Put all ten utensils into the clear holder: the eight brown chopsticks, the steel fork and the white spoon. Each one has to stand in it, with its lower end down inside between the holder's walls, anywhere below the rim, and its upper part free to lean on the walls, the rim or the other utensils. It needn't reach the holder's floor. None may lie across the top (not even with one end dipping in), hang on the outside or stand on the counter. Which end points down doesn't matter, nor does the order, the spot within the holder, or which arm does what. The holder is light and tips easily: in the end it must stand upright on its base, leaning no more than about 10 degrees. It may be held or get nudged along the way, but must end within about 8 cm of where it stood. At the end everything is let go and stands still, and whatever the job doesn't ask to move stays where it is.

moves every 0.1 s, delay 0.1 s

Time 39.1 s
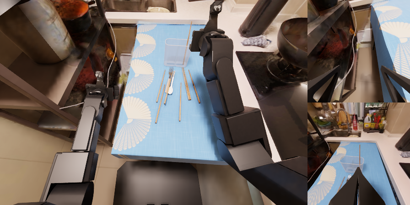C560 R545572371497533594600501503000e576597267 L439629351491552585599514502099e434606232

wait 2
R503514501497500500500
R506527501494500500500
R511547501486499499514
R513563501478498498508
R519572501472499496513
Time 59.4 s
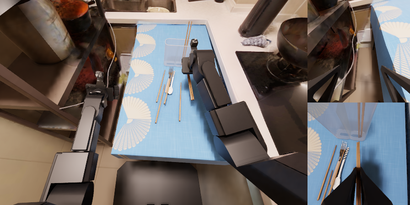C560 R543608364498579561600500503009e573596269 L439629351491552585599514502099e434606232

R494419503533500502500
R497425510532501502500
R496432514531500502500
R497447517525500501500
R498456519521501501500
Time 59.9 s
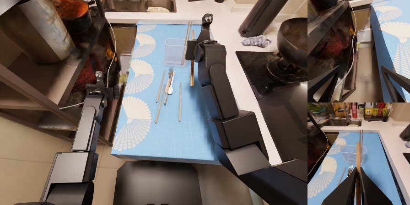C560 R542580368498541591600501502009e574598265 L439629351491552585599514502099e434606232

R499470514513501501500
R498481508505500501500
R498488505
R499489504
R499488504
R499488504
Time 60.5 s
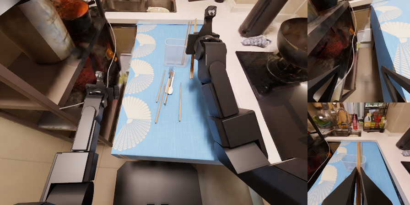C560 R542574370498533595600501502009e574598266 L439629351491552585599514502099e434606232

R499490503
R499495502
R499498501
hold
hold
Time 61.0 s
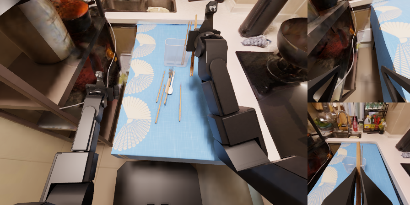C560 R542572371498531595600501502009e573597268 L439629351491552585599514502099e434606232

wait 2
R500486506505500500500
R501472512509501501500
R502456523514501501500
R503451530517501501500
R508452541520502501500
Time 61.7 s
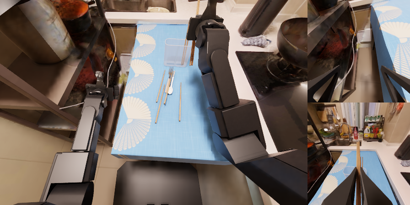C560 R541555379498511599600502502009e572592275 L439629351491552585599514502099e434606232

R508457549521501501500
R508482554521502501500
R510502555522502501500
R507538539510502501500
R506557524501502500500
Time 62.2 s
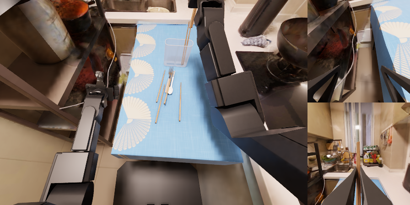C560 R544540401500468595600503501009e569584287 L438629350491552585599514502099e434606232

R502558507
R500558501496500501500
R500558496496500501500
R500557495497500500500
R500558495
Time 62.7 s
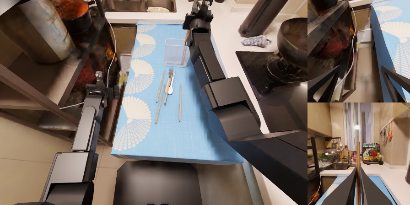C560 R543559402499467594600503502009e568586285 L439629351491552585599514502099e434606232

R500559495497501501500
R500556495496501501500
R500551495496500500500
R502541496497500500500
R502534496497501500500
